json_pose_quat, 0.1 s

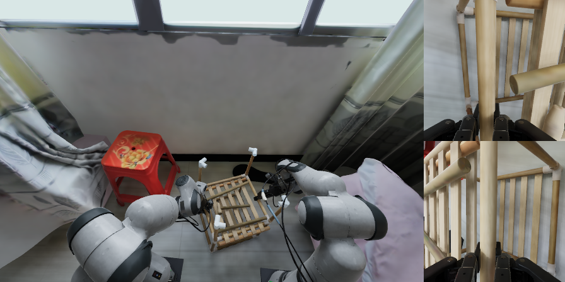R 418 -204 284, -19 69 -70, 27 -64 -72, 21. L 304 101 285, -4 -34 -94, 39 -87 29, 20. Camera -62 64 1337, 66 4 -75, 9 -100 3
{"right": {"position": [0.418, -0.204, 0.284], "rotation": [0.389, -0.906, -0.165, 0.035], "gripper": 0.021}, "left": {"position": [0.304, 0.101, 0.285], "rotation": [0.163, 0.966, 0.194, -0.054], "gripper": 0.020}}

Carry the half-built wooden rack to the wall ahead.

{"right": {"position": [0.419, -0.203, 0.301], "rotation": [0.390, -0.905, -0.165, 0.036], "gripper": 0.000}, "left": {"position": [0.305, 0.100, 0.302], "rotation": [0.164, 0.966, 0.194, -0.054], "gripper": 0.000}}
